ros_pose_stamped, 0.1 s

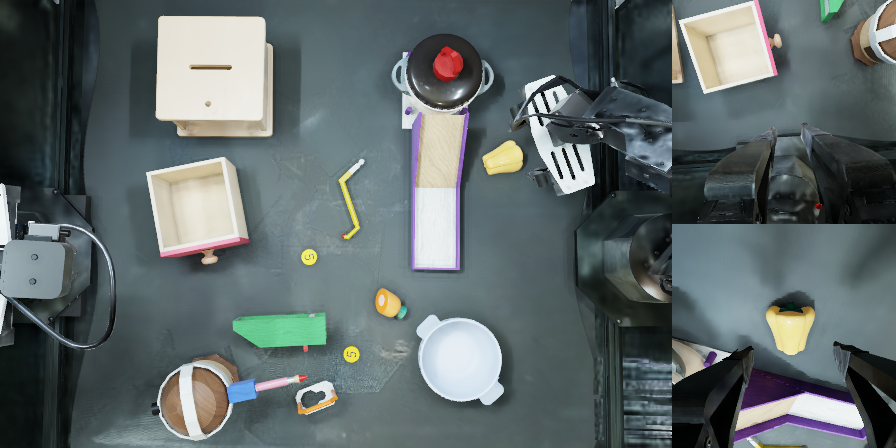R 159 -280 67, 2 3 -100, -94 -33 -3, 59. L -9 296 251, 0 -34 -94, -100 1 0, 19. Camera -3 1 854, 6 -1 -100, 0 -100 1
right_pose: {position: {x: 0.1587, y: -0.2801, z: 0.0667}, orientation: {x: -0.816, y: 0.577, z: -0.001, w: 0.019}}
right_gripper: {position: 0.0592}
left_pose: {position: {x: -0.0091, y: 0.2960, z: 0.2506}, orientation: {x: 0.694, y: -0.700, z: 0.120, w: 0.122}}
left_gripper: {position: 0.0186}

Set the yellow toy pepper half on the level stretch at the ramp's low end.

right_pose: {position: {x: 0.1604, y: -0.2798, z: 0.0439}, orientation: {x: -0.817, y: 0.577, z: 0.007, w: -0.011}}
right_gripper: {position: 0.0597}
left_pose: {position: {x: -0.0091, y: 0.2959, z: 0.2508}, orientation: {x: 0.693, y: -0.700, z: 0.120, w: 0.122}}
left_gripper: {position: 0.0185}
